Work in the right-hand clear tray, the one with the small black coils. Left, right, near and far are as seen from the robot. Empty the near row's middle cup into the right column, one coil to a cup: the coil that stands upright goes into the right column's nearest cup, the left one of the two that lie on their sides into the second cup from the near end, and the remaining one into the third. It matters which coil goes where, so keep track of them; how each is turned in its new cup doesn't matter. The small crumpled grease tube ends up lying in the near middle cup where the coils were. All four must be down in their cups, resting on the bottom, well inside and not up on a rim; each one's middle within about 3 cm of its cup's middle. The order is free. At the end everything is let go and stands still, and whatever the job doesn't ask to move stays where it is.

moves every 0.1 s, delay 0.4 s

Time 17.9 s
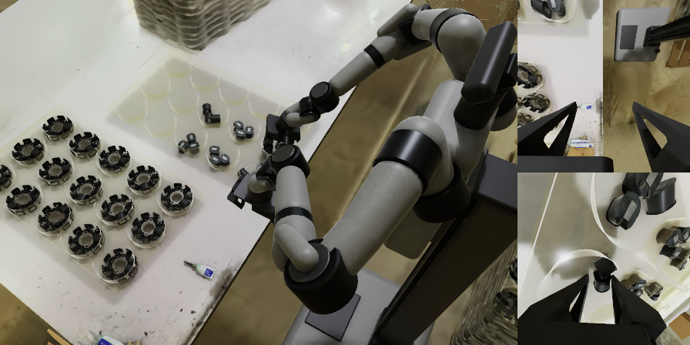C555 R516776466461592505408461500037e605681484 L508743386499600501587501451089e529656311

R500490500
R500481500
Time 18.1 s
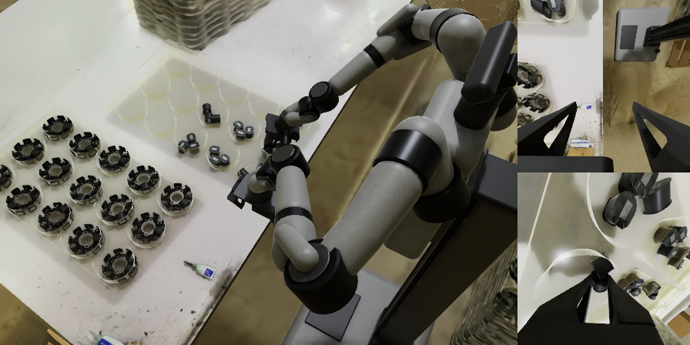C555 R515775466460592505408460499025e604681484 L508743386499600501587501451089e529656311

R496462506500501501490
R493449514500503501490
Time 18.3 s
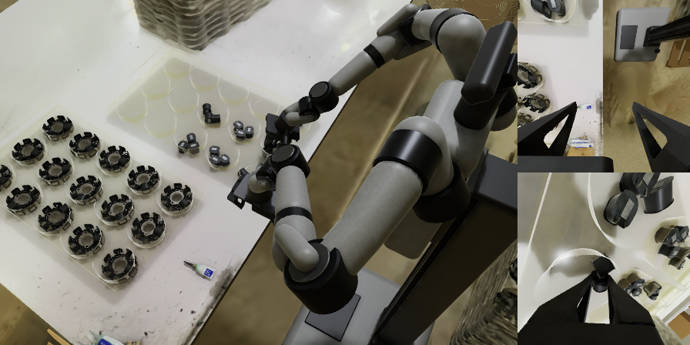C555 R515776466461592505408461499025e604681484 L508743386499600501587501451089e529656311

R484460535501509502490
R474473552502515504490
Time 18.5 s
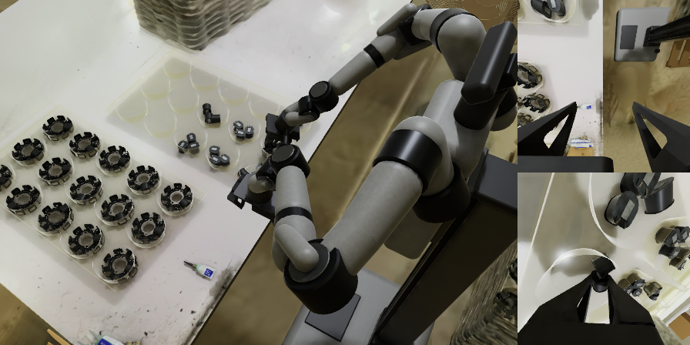C555 R515774466461592505408461499025e605680484 L508743386499600501587501451089e529656311

R474492560501521504490
R476501556499523504490
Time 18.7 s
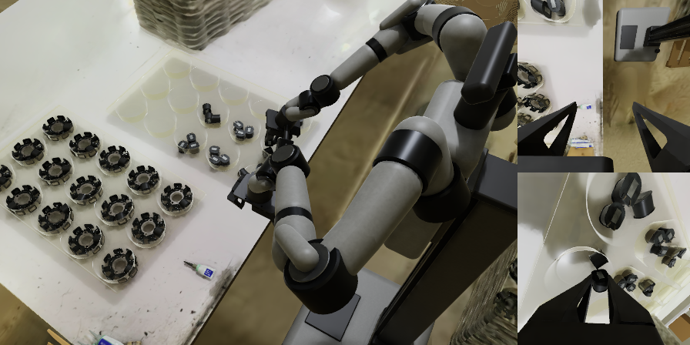C555 R515768466462592503408462500025e606676485 L508743386499600501587501451089e529656311

R474504551499523504490
R473503551499523505490
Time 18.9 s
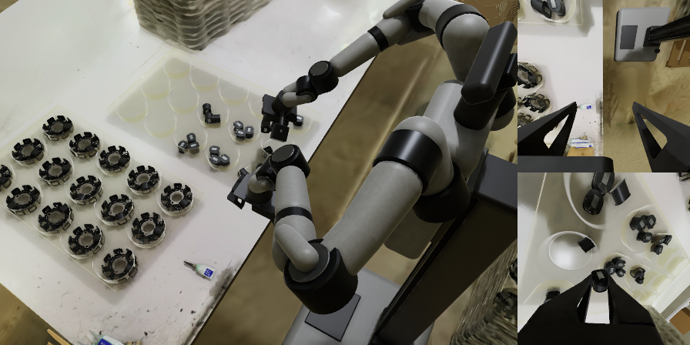C555 R511759473460591507409459506025e607672486 L508743386499600501587501451089e529656311

R471503551499521505490
R472506550499519504490
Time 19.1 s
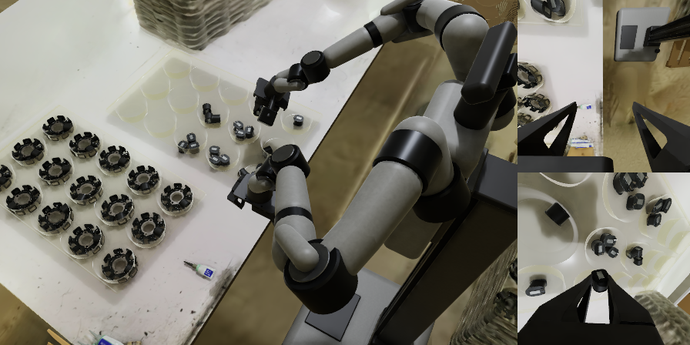C555 R506758486459590514412457519025e604674486 L508743386499600501587501451089e529656311

R476521538499513502490
R478534524499507502490
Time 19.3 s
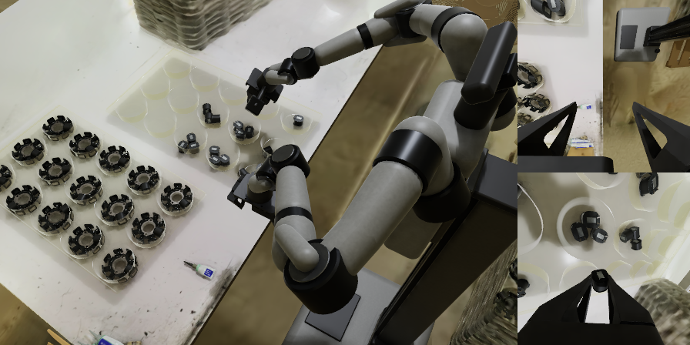C555 R501758497459589520417455533025e600678484 L508743386499600501587501451089e529656311

R485537505
R490533496
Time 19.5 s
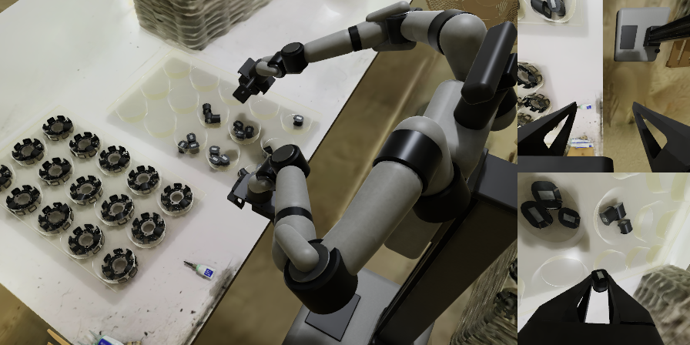C555 R496758506459588524423453543025e596681483 L508743386499600501587501451089e529656311

R490518496
R493511500
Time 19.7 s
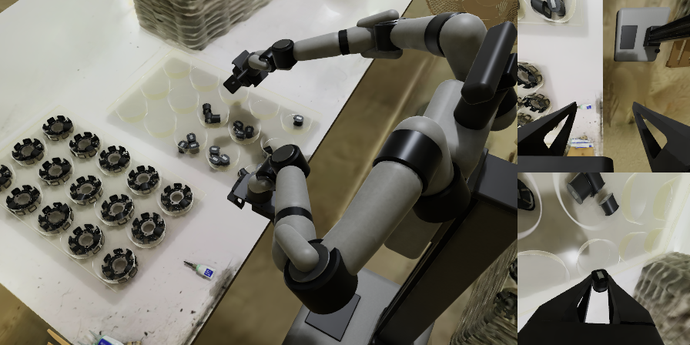C555 R491760517461587530430451551025e589684480 L508743386499600501587501451089e529656311

R494506499
R495505499
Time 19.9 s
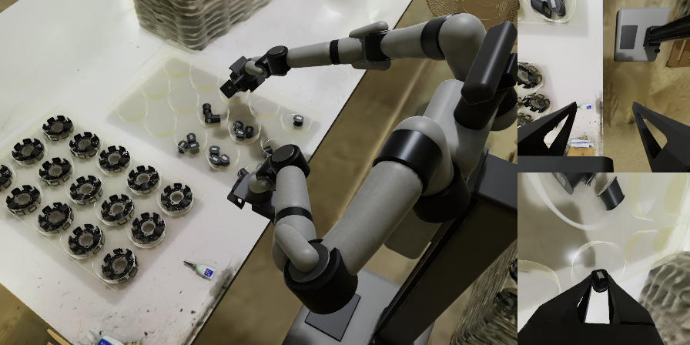C555 R489768520462587530431452554025e583689475 L508743386499600501587501451089e529656311

R497503498500500500514
R498501499500500500510
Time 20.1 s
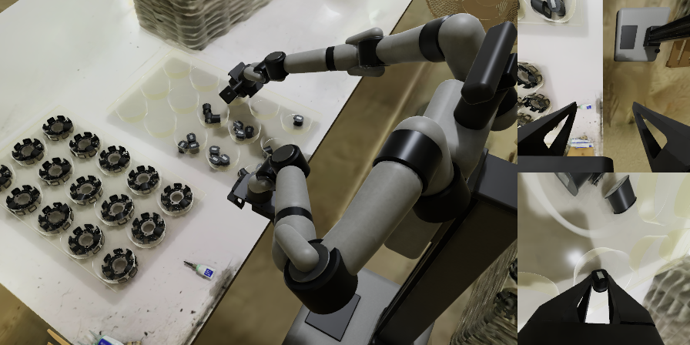C555 R488774519462588529431452554025e579692472 L508743386499600501587501451089e529656311

R499500499500500501509
R498498500
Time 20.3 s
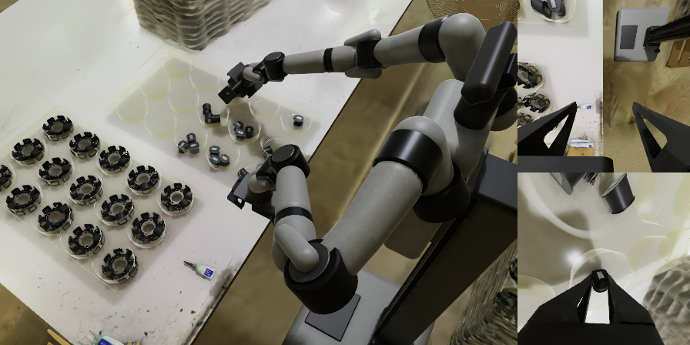C555 R487775520461587529431451553025e577692470 L508743386499600501587501451089e529656311

hold
hold
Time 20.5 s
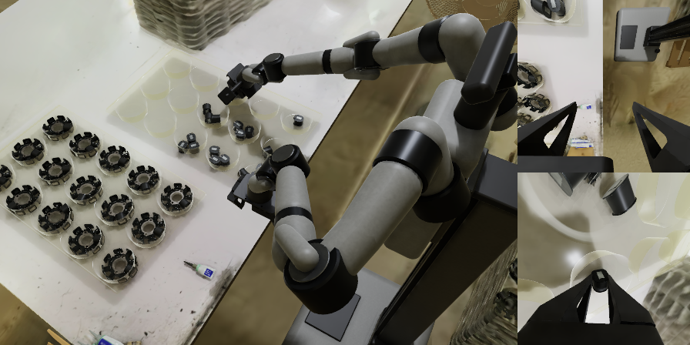C555 R487775520461587529431452553029e577692469 L508743386499600501587501451089e529656311

hold
hold
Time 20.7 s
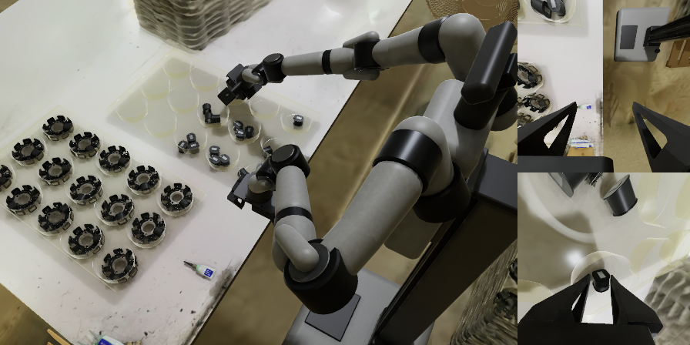C555 R487775519461588529431452554033e576692469 L508743386499600501587501451089e529656311

hold
hold
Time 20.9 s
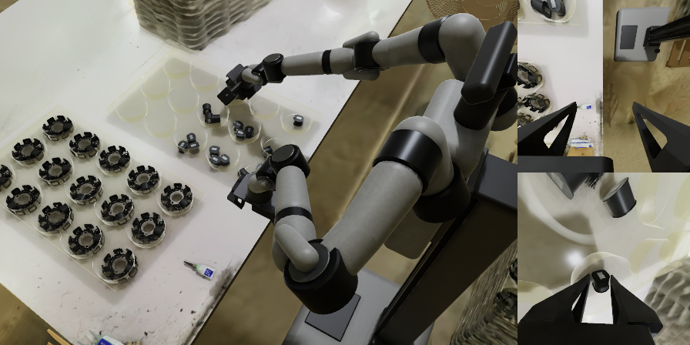C555 R486775519461587529431452554033e576692469 L508743386499600501587501451089e529656311

R501492499 L489505494500509500460
R503484498 L478510488500518500460
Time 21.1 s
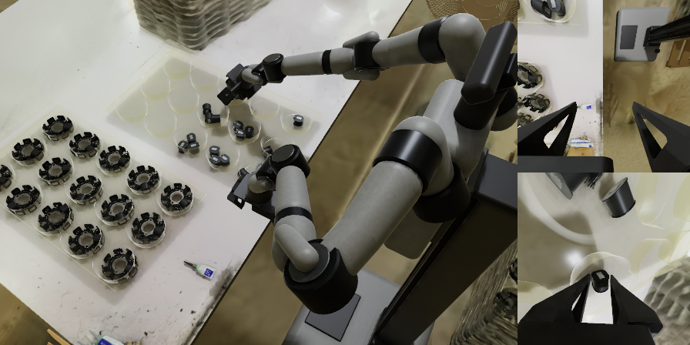C555 R486775519461587529431451553033e576692469 L508743386499600501587501451089e529656311

R508469497500501499500 L471513479498521500471
R511454500499502499500 L475512480498522500491
R516456487495503498506 L480510485498523500500
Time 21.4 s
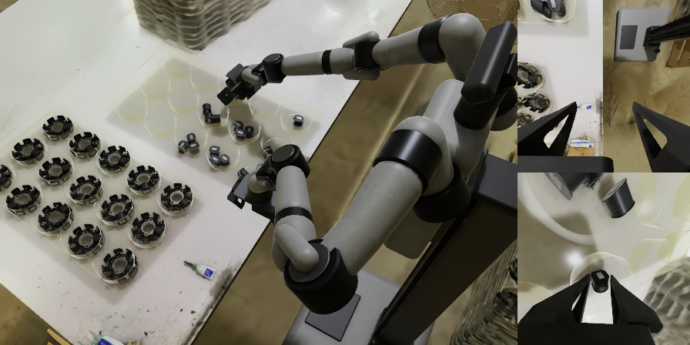C555 R486775519461587529431451553033e576692469 L508743386499600501587501451089e529656311

R522465477492505497506 L480509486498523500500
R524484463488506496505 L481509486499523500500
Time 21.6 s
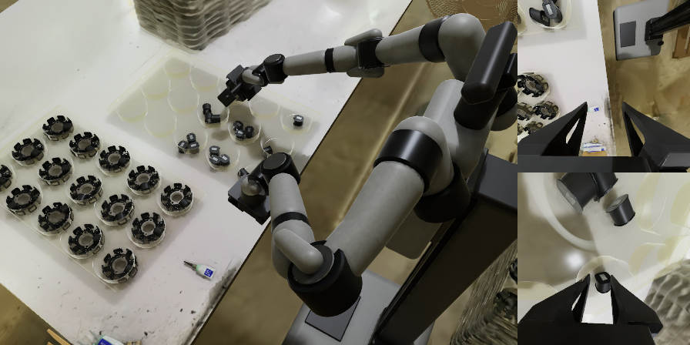C555 R487773516460588527431452554033e580691472 L503745385500600503577502436050e531655310

R525497458486507495500 L482509487499523500500
R525503455484507495500 L482510487499523500500
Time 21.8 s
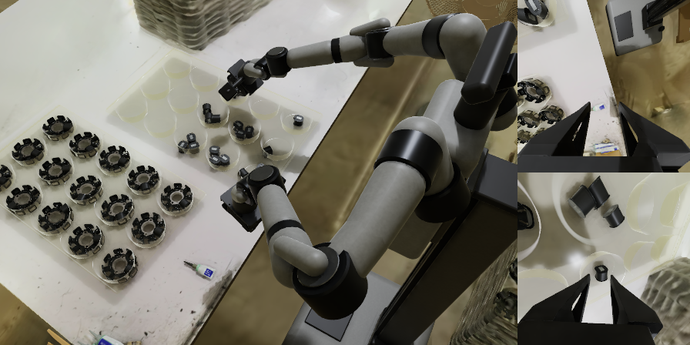C555 R489764514461588526431453555034e586687477 L499748382500600502565501424045e532654309

R525506454483507495500 L482510489499523500500
R526507455483508494500 L483510492500524500500
